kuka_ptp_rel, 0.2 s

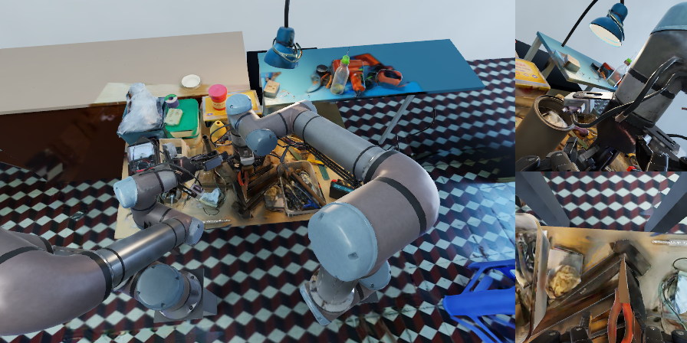R joints 115 -81 104 -104 -88 20, 386 31 150, -14 -4 -99, -8 100 -3, 45. L joints 63 -100 153 -215 -118 150, 374 117 289, 53 -80 -28, -54 -58 61, 64. Camera -118 30 1006, 50 -3 -86, -8 -100 -1

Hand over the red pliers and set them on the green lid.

R: PTP_REL {A1 0.35, A2 0.22, A3 0.50, A4 -0.78, A5 0.12, A6 -0.14}
R: GRIP(46.3)
L: PTP_REL {A1 0.65, A2 -0.70, A3 -0.12, A4 1.31, A5 -1.40, A6 4.93}
